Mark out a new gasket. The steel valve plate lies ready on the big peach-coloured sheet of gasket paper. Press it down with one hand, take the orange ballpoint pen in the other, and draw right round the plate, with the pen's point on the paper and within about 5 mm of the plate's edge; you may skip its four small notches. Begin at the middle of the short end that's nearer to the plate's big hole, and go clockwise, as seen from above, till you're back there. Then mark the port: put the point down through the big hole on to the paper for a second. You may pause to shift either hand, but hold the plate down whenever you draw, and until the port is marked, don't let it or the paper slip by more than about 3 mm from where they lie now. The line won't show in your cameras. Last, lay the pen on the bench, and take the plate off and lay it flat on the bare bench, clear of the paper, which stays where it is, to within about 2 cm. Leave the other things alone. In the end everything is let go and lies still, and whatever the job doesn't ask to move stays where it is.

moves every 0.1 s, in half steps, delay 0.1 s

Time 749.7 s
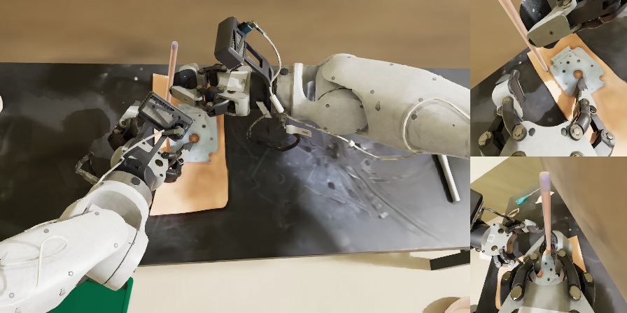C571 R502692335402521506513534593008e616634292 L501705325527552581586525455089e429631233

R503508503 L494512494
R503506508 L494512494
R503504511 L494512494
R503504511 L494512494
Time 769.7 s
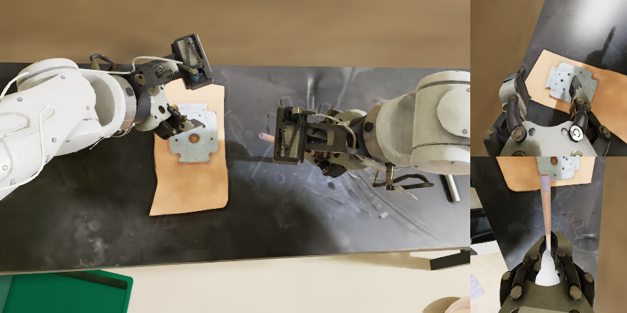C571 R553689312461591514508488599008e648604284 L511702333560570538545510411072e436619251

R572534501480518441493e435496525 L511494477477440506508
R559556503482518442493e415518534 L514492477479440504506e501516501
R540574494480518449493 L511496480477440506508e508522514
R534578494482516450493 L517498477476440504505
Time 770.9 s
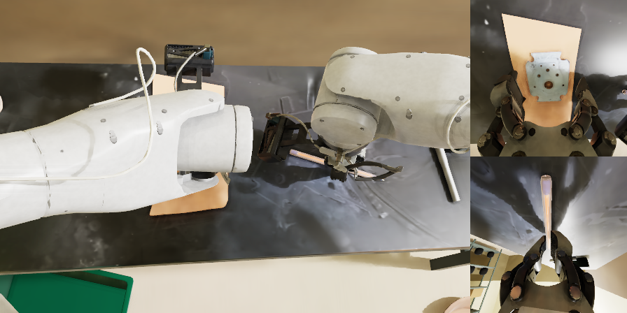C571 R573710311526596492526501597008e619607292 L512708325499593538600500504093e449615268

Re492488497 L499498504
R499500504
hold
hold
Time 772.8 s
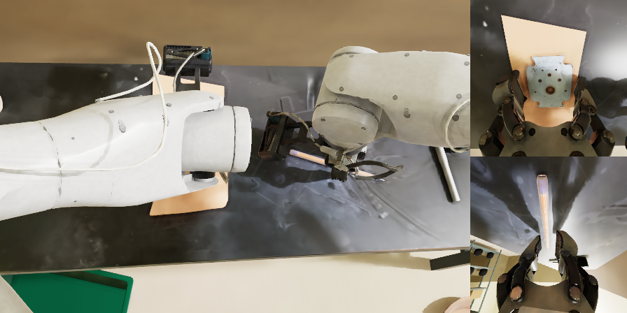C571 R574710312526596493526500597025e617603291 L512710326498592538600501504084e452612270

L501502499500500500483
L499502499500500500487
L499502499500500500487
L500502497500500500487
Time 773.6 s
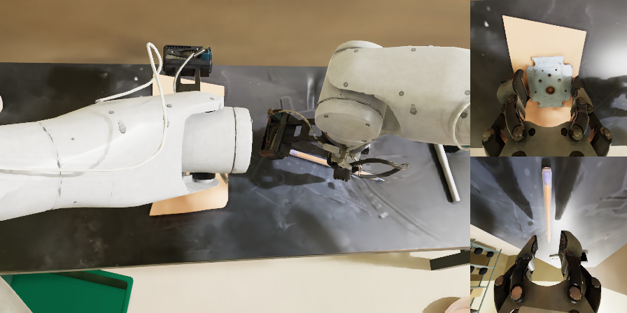C571 R573704311526596493525501597044e617599290 L512710326498592538600500505076e452611270

R497426506501500501540e506446480 L499468507
R499440504501500501540e500450480 L500474506
R503466506503500500539 L501484501
R503488503503500500524 L499492501e507484501
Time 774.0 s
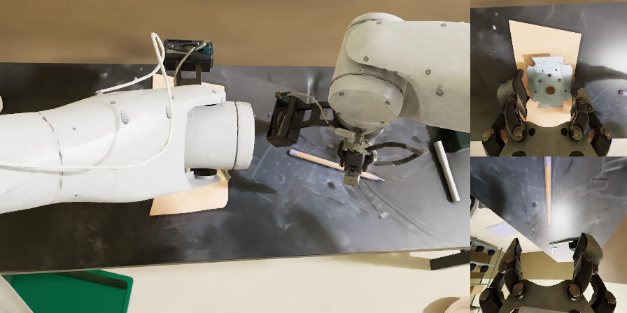C571 R573691312525596493525501597104e618591287 L512706326498592539600501504076e454605270

R501500499500500500509 L499496501e507486501
L499494504
L501494504
L503494503
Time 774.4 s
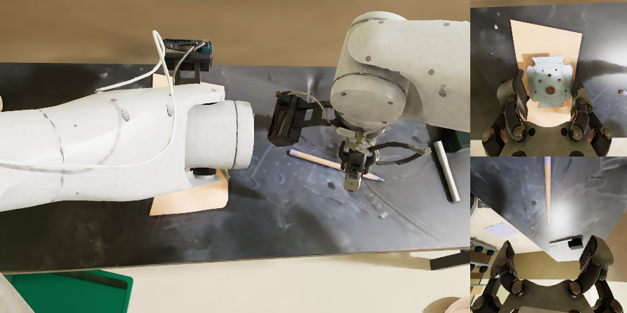C571 R573690312526596493525500597120e618590286 L512705326498592538600501504076e454603270

hold
hold
hold
hold
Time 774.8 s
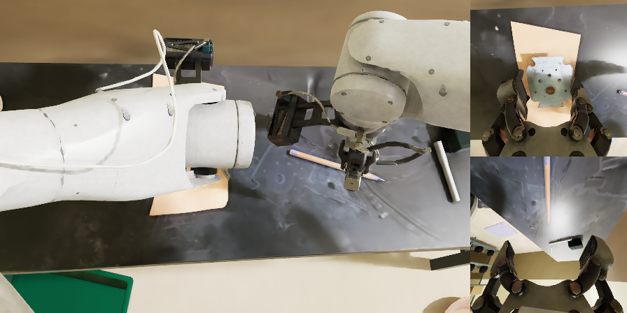C571 R573690312526596493525500597120e618590286 L512705326498592539600501504076e454603270

hold
L486500500
L475500500
L441502497
L417502496e468468462
L388502496e456468448
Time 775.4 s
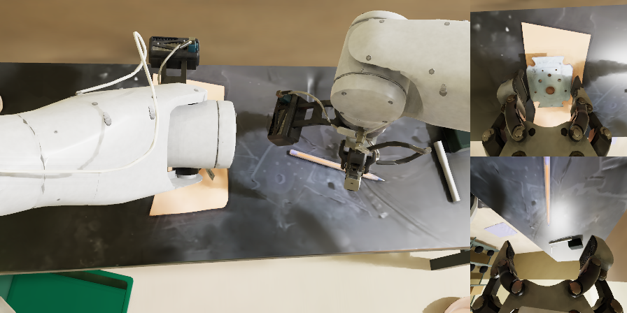C571 R573690312525596493525500597120e618590286 L505705326499592539600500504076e450601266

L374500496
L381506494
L397510496
L439522499
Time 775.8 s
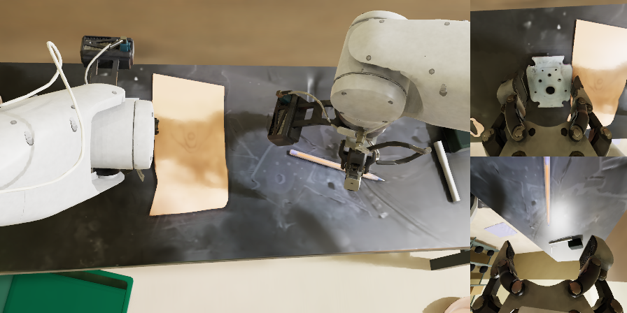C571 R573690312525596493525500597120e618590286 L483706325498592539600500503076e442597256

L475534500e490526499
L497530497e497524506
L497518497
L497506500
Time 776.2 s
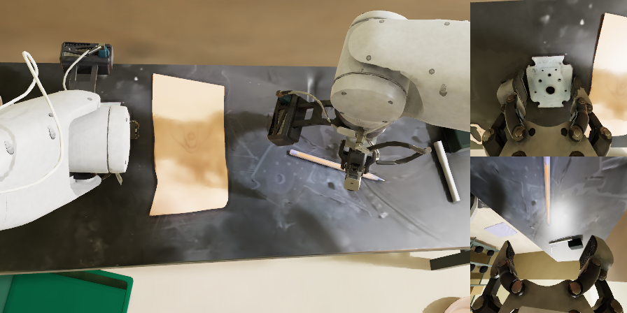C571 R573690312525596493525500597120e618590286 L478711325498592539600501504076e440600254

hold
hold
hold
L500502500500500500517
L500502500500500500517
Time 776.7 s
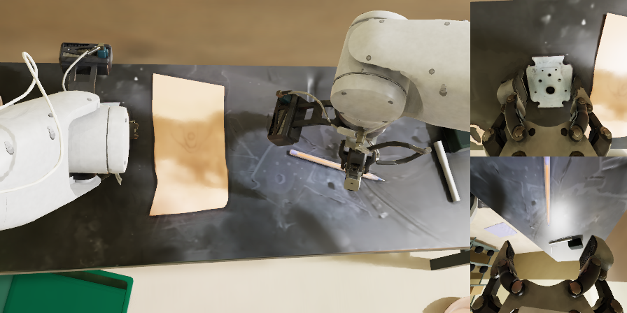C571 R573690312525596493525500597120e618590286 L477711325498592539600501504076e440600254

L500502500497500500513
hold
hold
hold
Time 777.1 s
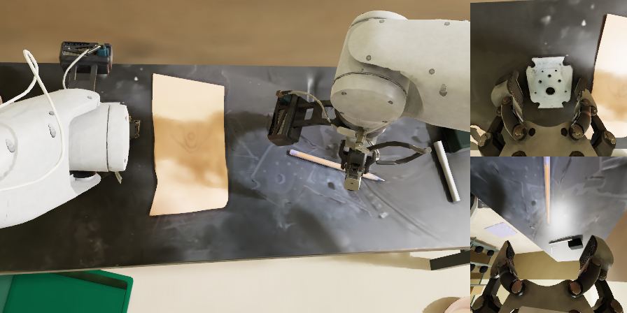C571 R573690312525596493525500597120e618590286 L477711325498592538600501504091e440600255

hold
L500498497500500500513
L500494500500500500513
L500474500500500500524
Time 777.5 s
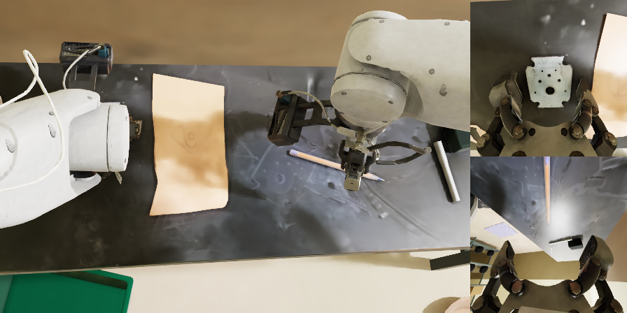C571 R573690312525596493525500597120e618590286 L478711325498592538600501504099e440600254

L499456501500500500517
L500430503503500500511
L499414501
L500422503
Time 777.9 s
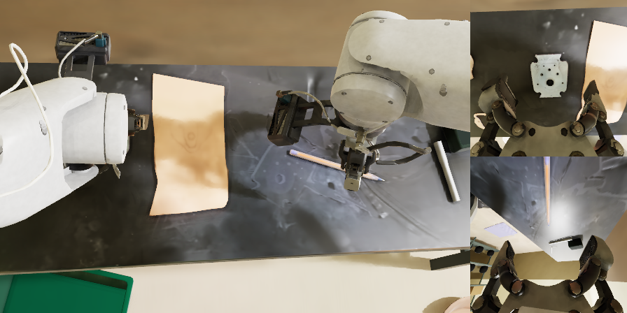C571 R573690312525596493525500597120e618590286 L477703324498593538600501505119e439596251

L499438504e489488472
L499468501e492500483
L501488504
hold
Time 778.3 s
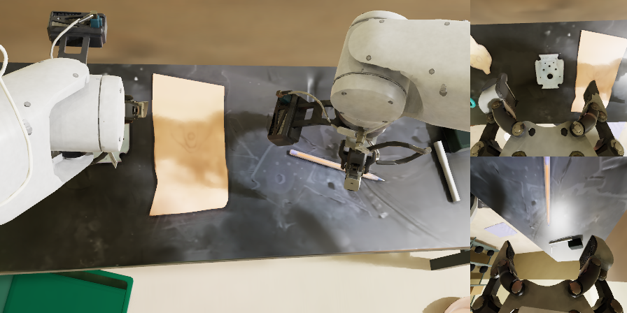C571 R573690312525596493525500597120e618590286 L477691325498592539600501504119e437593246

hold
hold
hold
hold
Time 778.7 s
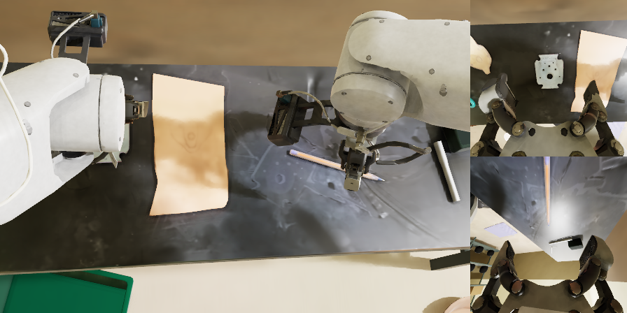C571 R573690312525596493525500597120e618590286 L478691325498592539600501504119e437593246

hold
hold
hold
hold
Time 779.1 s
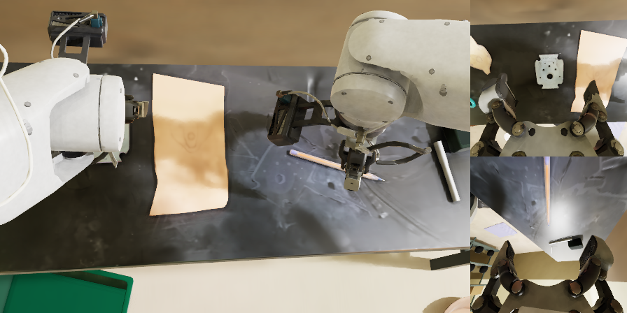C571 R573690312525596493525500597120e618590286 L477691325498592539600501504119e437593246

hold
hold
hold
hold
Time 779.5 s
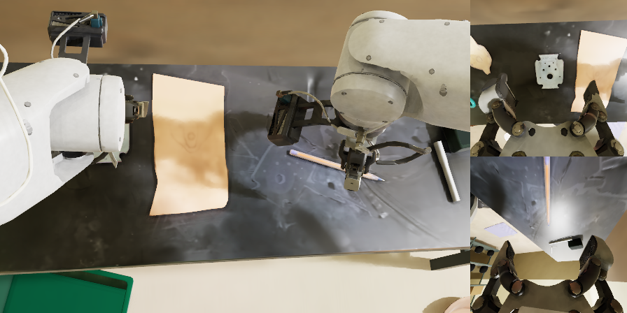C571 R573690312525596493525500597120e618590286 L477691325498592539600501504119e437593246

done
